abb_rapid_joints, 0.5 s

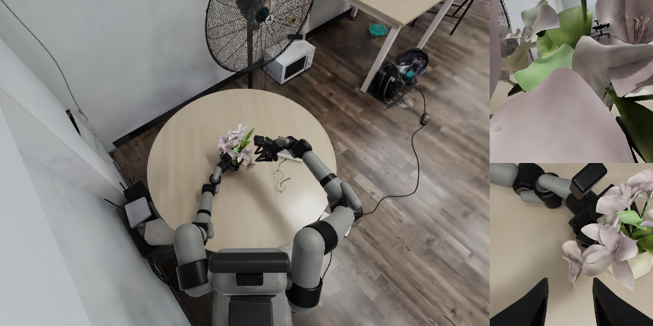R joints -44 38 -38 -92 17 20 -70, 517 -36 188, -5 73 -68, 100 6 -1, 36. L joints -10 2 -3 -58 -3 -35 -43, 607 51 74, 67 -74 5, -72 -66 -22, 69. Camera -82 -3 1201, 49 2 -87, 0 -100 -2
T_ROB_R: MoveAbsJ [-43.9,37.6,-38.5,-91.6,16.9,19.7,-70.0], vmax, fine, tool0;
T_ROB_R: g_MoveTo 36.4;
T_ROB_L: MoveAbsJ [-9.6,2.1,-2.7,-58.3,-2.7,-34.7,-42.6], vmax, fine, tool0;
T_ROB_L: g_MoveTo 69.0;

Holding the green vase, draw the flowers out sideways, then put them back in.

T_ROB_R: MoveAbsJ [-41.7,34.3,-41.0,-90.1,11.0,15.0,-66.6], vmax, fine, tool0;
T_ROB_R: g_MoveTo 37.4;
T_ROB_L: MoveAbsJ [-9.4,2.4,-2.8,-58.2,-2.6,-34.1,-42.9], vmax, fine, tool0;
T_ROB_L: g_MoveTo 67.3;
